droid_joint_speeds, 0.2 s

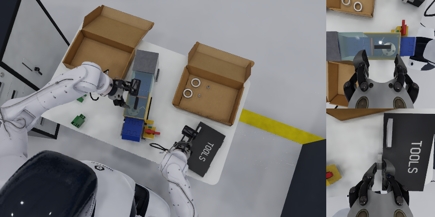R joints -100 -56 65 -124 -71 47 67, 360 -235 68, 56 -10 -82, -17 -98 0, 14. L joints 40 -52 -38 -97 22 -33 -72, 439 67 199, 11 -56 -82, -98 -19 0, 75. Camera 174 -186 1321, 24 9 -97, 36 -93 1

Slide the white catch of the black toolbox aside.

[-0.11, 0.02, 0.00, -0.09, -0.02, 0.06, -0.02, 0.95, 0.00, 0.00, 0.00, 0.00, 0.00, 0.00, 0.00, 0.32]
